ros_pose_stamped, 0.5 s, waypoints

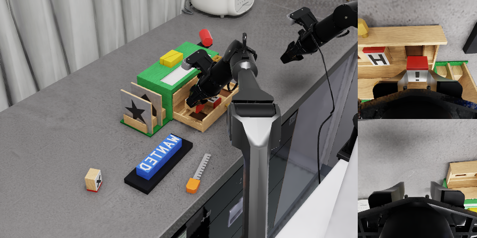R 273 -330 127, 62 -5 -79, 9 100 1, 47. L 403 -46 70, 56 4 -82, -3 100 2, 33. Camera -188 752 806, 49 -60 -63, -78 -63 0
right_pose: {position: {x: 0.2731, y: -0.3297, z: 0.1271}, orientation: {x: 0.044, y: 0.944, z: -0.012, w: 0.327}}
right_gripper: {position: 0.0471}
left_pose: {position: {x: 0.4031, y: -0.0461, z: 0.0704}, orientation: {x: -0.013, y: 0.955, z: 0.017, w: 0.296}}
left_gripper: {position: 0.0334}

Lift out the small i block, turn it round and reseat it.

right_pose: {position: {x: 0.2723, y: -0.3290, z: 0.1270}, orientation: {x: 0.046, y: 0.943, z: -0.012, w: 0.329}}
right_gripper: {position: 0.0472}
left_pose: {position: {x: 0.3956, y: -0.0496, z: 0.0544}, orientation: {x: -0.019, y: 0.962, z: 0.010, w: 0.271}}
left_gripper: {position: 0.0000}
